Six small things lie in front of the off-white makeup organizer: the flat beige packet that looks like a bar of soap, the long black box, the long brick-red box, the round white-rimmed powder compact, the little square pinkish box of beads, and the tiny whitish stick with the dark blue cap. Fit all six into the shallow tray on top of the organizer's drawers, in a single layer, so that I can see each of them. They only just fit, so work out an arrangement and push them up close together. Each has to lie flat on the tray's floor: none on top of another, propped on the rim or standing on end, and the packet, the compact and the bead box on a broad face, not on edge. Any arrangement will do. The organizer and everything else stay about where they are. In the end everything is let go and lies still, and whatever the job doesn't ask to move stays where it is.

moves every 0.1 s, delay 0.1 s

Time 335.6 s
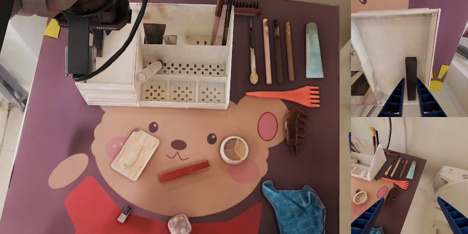C572 R578661298479559578596497528101e583647186 L467676345501599510400500503021e439591279

L494479502
L496472503501499500540
L497472502501499500540
L497482502500499500540
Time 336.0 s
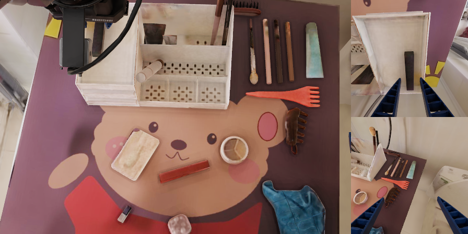C572 R578661298479559578596497528101e583647186 L466668345500599510400500503054e438588279

L496492503500499500540
L497499502500500500534
L500500500500500500518
L500500500500500500505
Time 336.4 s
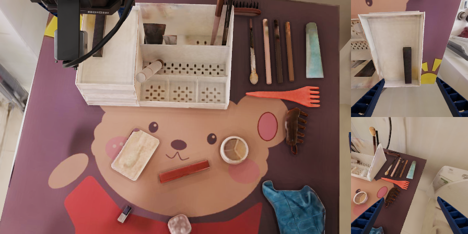C572 R578661298479559578596497528101e583647186 L465666346500599510400500502099e438586279

hold
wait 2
L502500499e499499500
L509501495e499499500
L517502489e500498500
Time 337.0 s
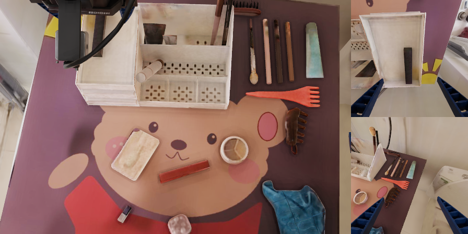C572 R578661298479559578596497528101e583647186 L466666345500599510400500502100e438586279

L526503483500499500500e502497500
L530503477e503496500
L534505471499499501500e505496500
L536505465e506496500
